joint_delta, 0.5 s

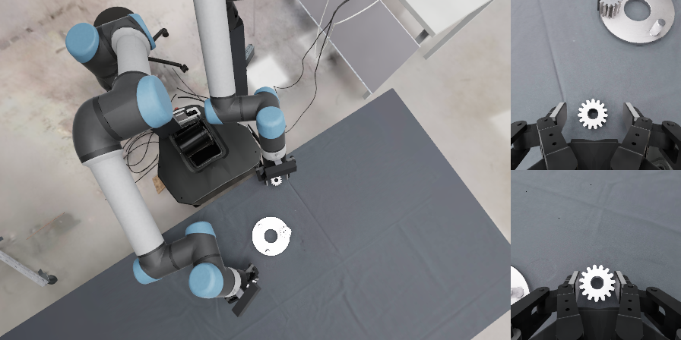R joints -190 -27 45 -132 -77 -26, 958 -229 56, 43 16 -89, 33 -95 -1, 39. L joints -208 -54 99 -161 -85 -11, 713 45 63, 43 -13 -90, -28 -96 1, 65. Camera 769 -83 926, -14 9 -99, 55 83 0

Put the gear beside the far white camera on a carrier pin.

R560419626446491511479 L500500500500500500499
